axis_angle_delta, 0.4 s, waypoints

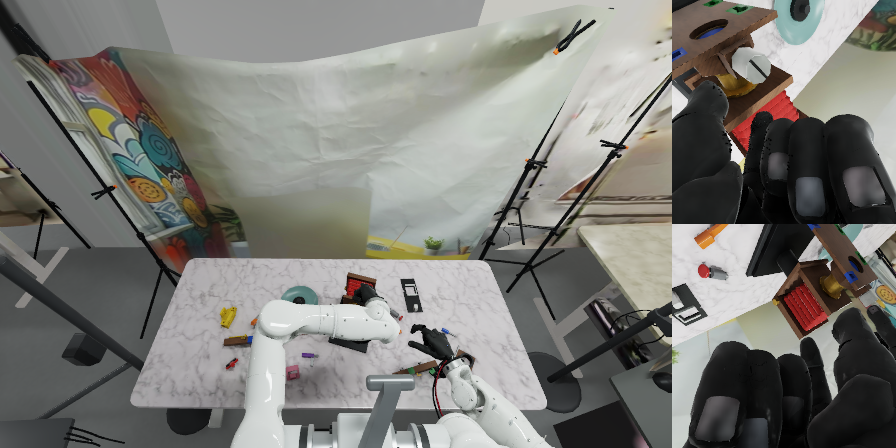R 360 -221 244, 30 94 -19, -95 30 -1, 26, tips 18 -136 208, 30 -156 193, 12 -122 113, 25 -126 115, 25 -115 98. L 478 -41 266, -1 22 -97, 100 9 2, 36, tips -19 144 193, -7 182 197, -9 130 109, -4 127 98, 8 126 85. Camera -88 66 1320, 69 -1 -73, -1 -100 1

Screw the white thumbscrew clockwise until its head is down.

right position: 0.0 0.0 0.0; rotation: -0.20 -0.72 0.66 0.1; gripper: 2.8; thumb: 0.0 0.0 0.0; index: 0.0 0.0 0.0; ring: 0.0 0.0 0.0; little: 0.0 0.0 0.0
left position: -0.2 3.2 -2.5; rotation: 0.50 0.07 -0.86 2.5; gripper: 4.0; thumb: 0.0 0.0 0.0; index: 0.0 0.0 0.0
